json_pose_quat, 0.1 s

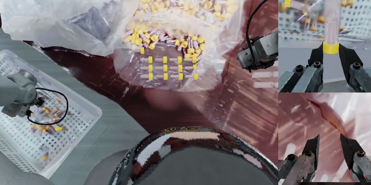R 421 -289 537, 14 10 -99, 90 40 17, 31. L 374 482 228, 11 19 -98, 48 85 22, 22. Camera 109 39 1233, 29 0 -96, 0 -100 0
{"right": {"position": [0.421, -0.289, 0.537], "rotation": [0.033, 0.543, 0.835, 0.080], "gripper": 0.031}, "left": {"position": [0.374, 0.482, 0.228], "rotation": [0.032, 0.254, 0.961, 0.106], "gripper": 0.022}}

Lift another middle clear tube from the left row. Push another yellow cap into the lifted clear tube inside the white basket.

{"right": {"position": [0.419, -0.305, 0.535], "rotation": [0.026, 0.579, 0.813, 0.059], "gripper": 0.032}, "left": {"position": [0.381, 0.491, 0.200], "rotation": [0.032, 0.257, 0.959, 0.114], "gripper": 0.000}}
